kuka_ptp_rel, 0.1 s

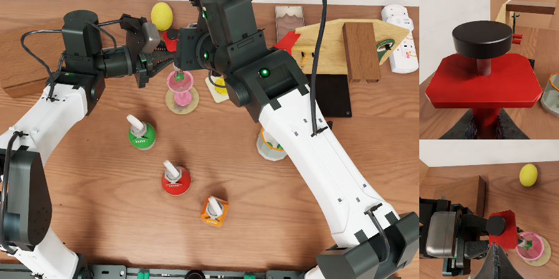R joints 31 100 101 -37 -9 24, 426 29 320, 62 54 -58, 35 -84 -41, 0. L joints -7 107 71 10 61 22, 455 55 223, 34 -91 -22, -94 -35 0, 16. Camera 47 -26 869, 32 1 -95, 3 -100 0

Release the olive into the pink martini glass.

R: PTP_REL {A1 0.07, A2 0.72, A3 0.04, A4 0.65, A5 0.06, A6 0.04}
L: PTP_REL {A1 -0.14, A2 0.24, A3 -0.10, A4 0.38, A5 -0.29, A6 -0.11}
L: GRIP(0.0)
